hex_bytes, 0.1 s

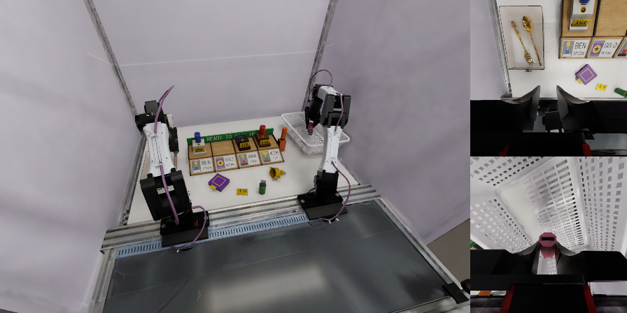R 458 656 986, 7 95 29, 99 -2 -15, 32. L -272 529 599, -11 81 57, 98 0 20, 38. Camera 756, 0 68 74, 100 0 0

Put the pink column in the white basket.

7DD82F86F7F67F4811FFF800800800800800800931
